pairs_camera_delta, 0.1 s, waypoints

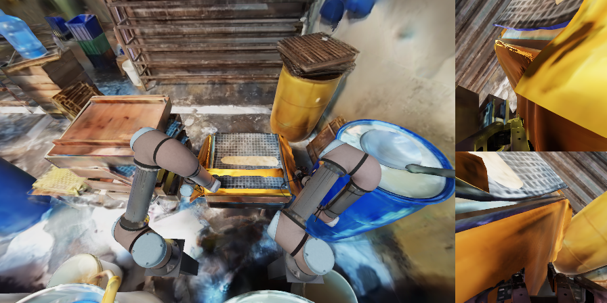R 497 139 1272, -9 -30 95, 66 -73 -16, 36. L -224 141 1298, 5 -29 96, 58 79 20, 36. Camera 1724, -2 -62 -78

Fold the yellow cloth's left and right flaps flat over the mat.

R: position x=+4 y=-17 z=-21 rotation rx=-1.9 ry=+8.2 rz=-8.4 grip=-1 | L: position x=-4 y=-18 z=-21 rotation rx=+0.8 ry=-8.7 rz=+11.6 grip=+1
